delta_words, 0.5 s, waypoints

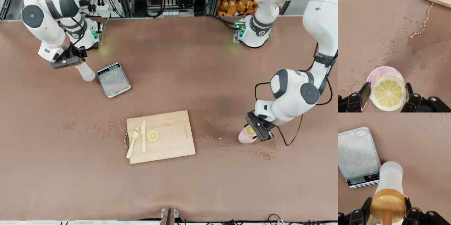R -467 829 579, -6 98 20, -96 0 -27, 53. L 361 926 241, -20 97 -11, -48 0 88, 58. Camera 1043, -2 94 34, 100 2 0

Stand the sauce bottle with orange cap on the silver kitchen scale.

R right 22 near 5 tipaway 1 ccw 5 close 40 L down 3 near 4 tipaway 0 close 40
